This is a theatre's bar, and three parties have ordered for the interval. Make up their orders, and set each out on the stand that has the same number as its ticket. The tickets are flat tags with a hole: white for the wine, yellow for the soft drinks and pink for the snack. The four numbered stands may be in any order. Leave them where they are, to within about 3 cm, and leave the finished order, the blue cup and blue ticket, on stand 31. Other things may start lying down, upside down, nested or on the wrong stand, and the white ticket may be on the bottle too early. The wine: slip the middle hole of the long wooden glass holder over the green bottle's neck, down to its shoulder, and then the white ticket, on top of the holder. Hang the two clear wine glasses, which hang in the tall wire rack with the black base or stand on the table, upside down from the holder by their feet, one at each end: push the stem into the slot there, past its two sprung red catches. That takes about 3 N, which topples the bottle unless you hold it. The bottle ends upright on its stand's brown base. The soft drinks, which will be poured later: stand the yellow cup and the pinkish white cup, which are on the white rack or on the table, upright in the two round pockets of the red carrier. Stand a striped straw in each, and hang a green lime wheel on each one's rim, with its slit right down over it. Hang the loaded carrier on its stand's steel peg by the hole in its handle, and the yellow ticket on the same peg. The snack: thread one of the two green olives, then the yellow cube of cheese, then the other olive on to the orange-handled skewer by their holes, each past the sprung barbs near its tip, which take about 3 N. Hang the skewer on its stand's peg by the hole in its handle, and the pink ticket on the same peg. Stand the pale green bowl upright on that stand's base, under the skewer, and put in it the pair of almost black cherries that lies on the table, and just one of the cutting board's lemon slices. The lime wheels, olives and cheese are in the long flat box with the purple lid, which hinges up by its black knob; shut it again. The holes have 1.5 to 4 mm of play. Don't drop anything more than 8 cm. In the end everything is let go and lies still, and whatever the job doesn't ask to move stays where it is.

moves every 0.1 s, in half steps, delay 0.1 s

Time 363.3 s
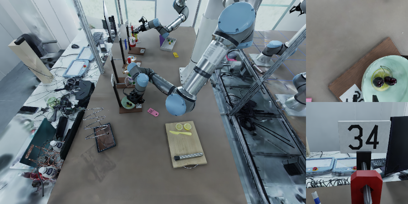C553 R441686643410542513515500599017 L467721414477596512418474551025

R492500502
R492500502
R492500502
R492500502
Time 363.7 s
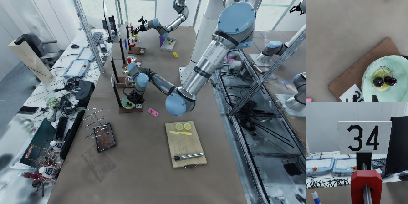C553 R440686643410542513515500599017 L467721414477596512418474551025

R492500502
R492502500
R492502500
R492502500
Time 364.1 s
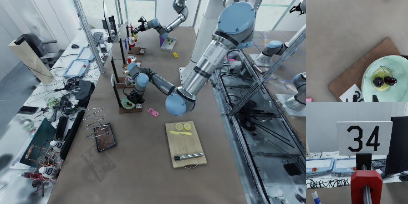C553 R439686643410542513515500599017 L467721414477596512418474551025

R494500502500500500516
R496500502500500500516
R498500502500500500516
R498500500500500500516
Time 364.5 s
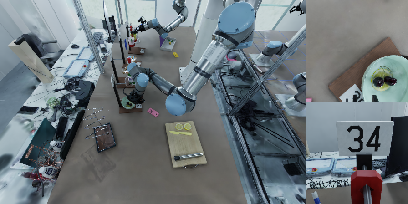C553 R438686643410542513515500599021 L467721414477596512418474551025

R500500500500500500507
hold
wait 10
R526492495
R581468486
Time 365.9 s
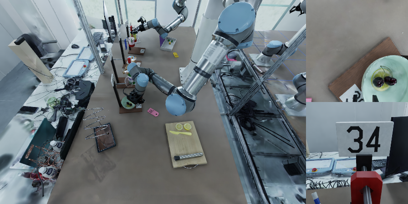C553 R438686643410542513515500599032 L466721414477596512418474551025

R635442479
R647430479
R619442484
R578458490
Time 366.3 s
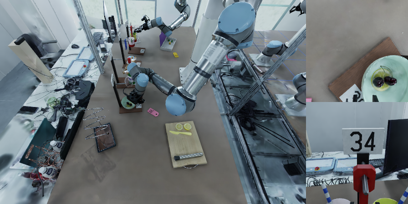C553 R450680641410542513515500599032 L466721414477596512418474551025

R544476494
R520488497
R510496500
R504498500
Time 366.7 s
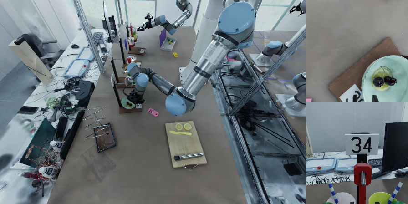C553 R458676640410542513515500599032 L466721414477596512418474551025

hold
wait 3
R502504498498500498500
R510514494494502496500
R521530485486502493500
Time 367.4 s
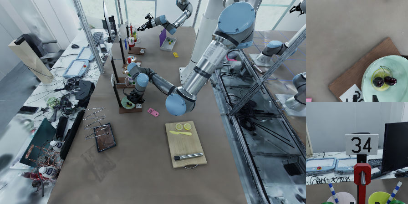C553 R458676640410542513515500599032 L466721414477596512418474551025

R539550476477502487500
R558570465469502481500
R578588456461504476500
R598602447452506470500
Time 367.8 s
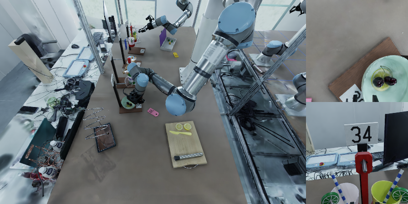C553 R462682638412547511516508598032 L466721414477596512418474551025

R619614442446510465500
R637622437442514459500
R657628436438518455500
R675628435437524449500
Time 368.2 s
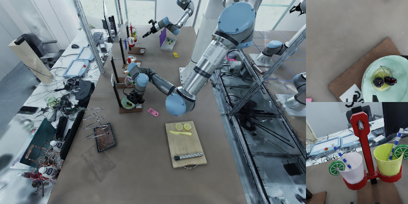C553 R476695631420560502522526594032 L466721414477596512418474551025

R691626439437528443500
R705622442439534439500
R716614447441538435500
R726606453445542433500
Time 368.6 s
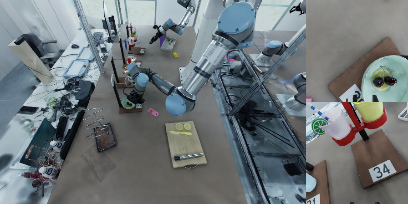C553 R498711623435576492540542581032 L466721414477596512418474551025

R730594461451544430500
R733580469456548428500
R731566477464548428500
R726554485470550429500
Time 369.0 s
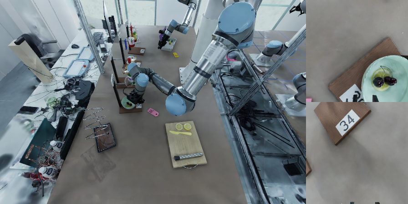C553 R525723618457589484565543562032 L466721414477596512418474551025

R718542491477548431500
R704530498483548435500
R690520503487544439500
R670510506493540444500
